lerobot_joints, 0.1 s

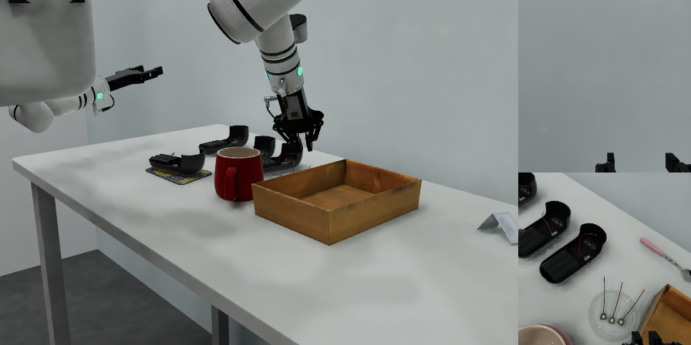R joints 37 109 -113 -83 25 68 10, 457 -106 101, 49 17 -86, 57 -81 16, 12. L joints -18 -118 32 8 -141 -74 161, 466 426 187, 97 15 17, 15 -99 3, 62. Camera -302 -812 362, 65 71 -29, 74 -68 0
{"right_j1.pos": 37.3, "right_j2.pos": 109.3, "right_j3.pos": -113.2, "right_j4.pos": -83.5, "right_j5.pos": 24.9, "right_j6.pos": 68.4, "right_j7.pos": 9.7, "right_grip.pos": 19, "left_j1.pos": -17.9, "left_j2.pos": -117.9, "left_j3.pos": 31.7, "left_j4.pos": 8.1, "left_j5.pos": -141.1, "left_j6.pos": -74.4, "left_j7.pos": 160.9, "left_grip.pos": 100}

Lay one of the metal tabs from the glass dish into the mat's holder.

{"right_j1.pos": 41.8, "right_j2.pos": 110.2, "right_j3.pos": -112.3, "right_j4.pos": -78.6, "right_j5.pos": 27.3, "right_j6.pos": 69.9, "right_j7.pos": 8.9, "right_grip.pos": 18, "left_j1.pos": -17.9, "left_j2.pos": -117.9, "left_j3.pos": 31.7, "left_j4.pos": 8.1, "left_j5.pos": -141.1, "left_j6.pos": -74.4, "left_j7.pos": 160.9, "left_grip.pos": 100}
